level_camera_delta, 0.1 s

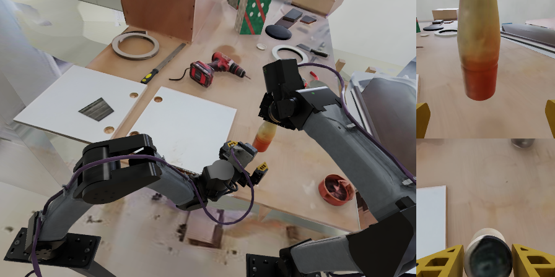R 255 444 464, 29 69 66, 92 -1 -40, 35. L 204 575 400, 68 3 73, 73 -2 -68, 92. Camera 706, 10 78 62, 99 -13 0

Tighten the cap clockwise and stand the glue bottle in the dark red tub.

R521478492501503501485 L500504501500500501501
